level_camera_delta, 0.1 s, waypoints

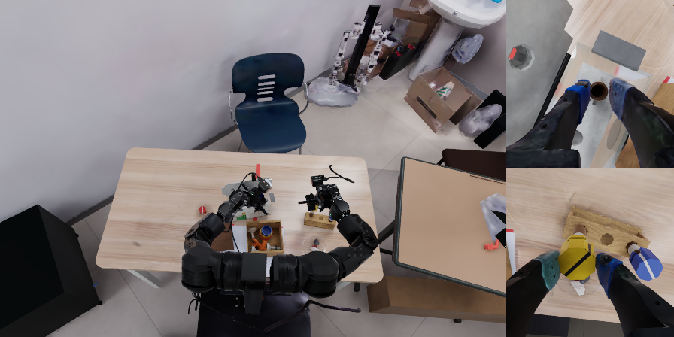R 263 1173 507, -4 98 17, 99 1 14, 29. L 57 1212 555, 51 77 37, 59 0 -81, 16. Camera 1324, 1 86 50, 100 -1 0

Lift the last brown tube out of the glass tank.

R500534496498499499487 L497506496499500502487
